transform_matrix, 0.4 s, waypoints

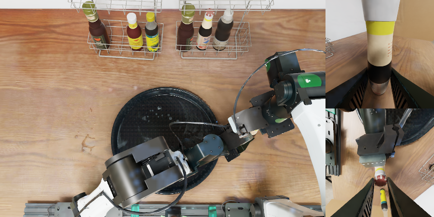R 236 -223 204, 4 1 -100, 93 37 4, 28. L 235 -221 90, 44 -87 -23, -89 -45 1, 43. Camera 28 30 896, 34 1 -94, 0 -100 0
right matrix: -0.375 0.926 0.037 0.236 0.927 0.375 0.013 -0.223 -0.002 0.039 -0.999 0.204; gripper: 0.028
left matrix: 0.108 -0.894 0.436 0.235 -0.200 -0.449 -0.871 -0.221 0.974 0.007 -0.227 0.090; gripper: 0.043

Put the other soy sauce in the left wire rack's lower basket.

right matrix: -0.368 0.930 0.006 0.236 0.930 0.368 0.011 -0.224 0.008 0.010 -1.000 0.196; gripper: 0.025
left matrix: 0.103 -0.894 0.437 0.235 -0.200 -0.449 -0.871 -0.221 0.974 0.003 -0.225 0.092; gripper: 0.000
